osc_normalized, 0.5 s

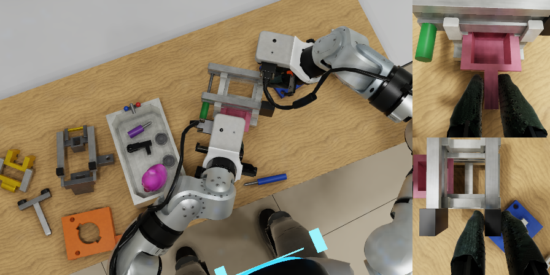R 348 -158 117, 27 41 -87, 83 -56 0, 14. L 286 -53 73, 59 -40 -71, -56 -83 0, 12. Camera 85 78 951, 24 -10 -97, -38 -92 0

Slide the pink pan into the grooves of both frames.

[0.000, 0.000, 0.000, 0.000, 0.000, 0.000, 1.00, 0.091, -0.068, 0.002, 0.000, 0.000, 0.000, 1.00]
